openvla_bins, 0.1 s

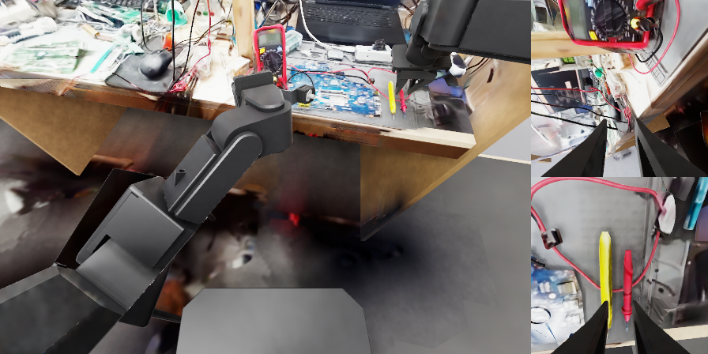R 322 -204 548, 15 41 90, 97 9 -20, 23. L -41 -176 474, -30 -59 75, 10 76 64, 26. Base. Camera 411, 0 -51 -86

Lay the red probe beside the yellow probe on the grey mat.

118 122 119 127 128 129 115 128 128 128 128 128 128 71 128 128 128
